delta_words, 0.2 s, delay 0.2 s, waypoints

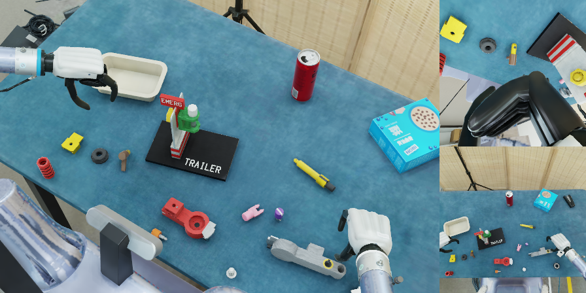R 249 1048 455, -56 81 17, 21 -6 98, 51, tips -26 88 121, -43 127 141, -31 76 72, -48 78 65, -63 79 55. L -272 972 762, 30 81 -50, 95 -20 25, 49, tips 11 89 122, 31 127 142, 28 79 84, 44 75 72, 59 76 62. Camera 1135, 0 83 55, 100 0 0

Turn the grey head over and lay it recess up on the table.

R left 22 down 22 near 15 cw 8 tipleft 15 open 8t501501498i500499500 L right 0 tipaway 0 open 7t500501499i500499500
